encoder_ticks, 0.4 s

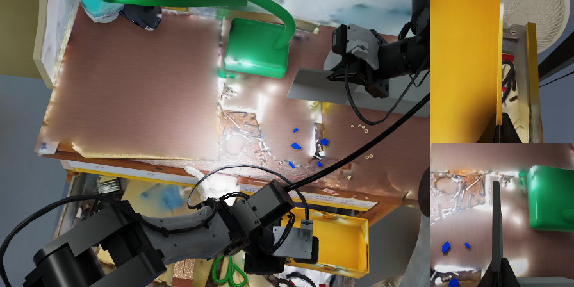R joints -11 128 120 -74 -42 -92, 475 -289 163, 23 64 -74, 97 -16 16, 3. L joints -62 140 91 -9 26 31, 195 -207 -38, -16 -63 -76, -98 19 5, 3. Camera 7 16 843, 44 -11 -89, -6 -99 9
1923,3507,3411,1209,1569,996,3,1346,3642,3080,1951,2342,2399,3

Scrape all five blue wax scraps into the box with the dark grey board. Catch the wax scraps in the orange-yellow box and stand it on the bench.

1924,3530,3407,1184,1562,1007,0,1355,3642,3092,1965,2334,2411,0
